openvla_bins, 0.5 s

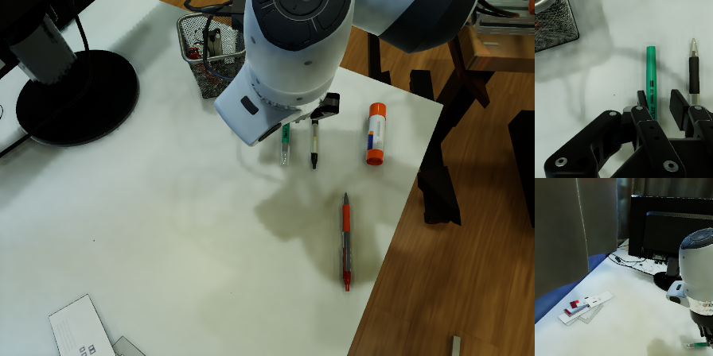R 32 -99 615, 2 7 100, 100 7 -3, 28. Camera 544, 0 -46 -89

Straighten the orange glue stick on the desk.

186 128 111 85 129 140 120
